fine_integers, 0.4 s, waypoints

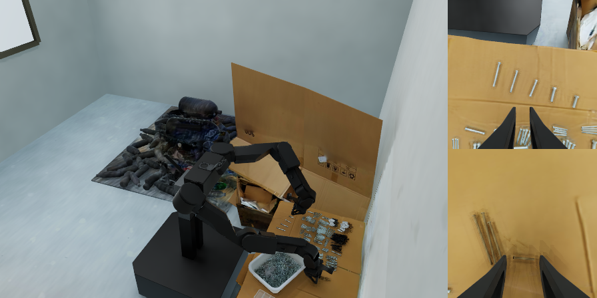R 667 -95 31, 34 -7 -94, -20 -98 0, 38. L 449 243 106, -47 -4 -88, -9 100 0, 15. Camera 663 -1256 1546, -34 76 -56, 91 41 0
66659,-9495,3055,30396,-3053,5488,3753,44942,24284,10596,1214,-26490,288,1537

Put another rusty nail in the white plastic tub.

66359,-9534,1553,30370,-3136,5493,3856,44943,24275,10599,1217,-26490,291,1592
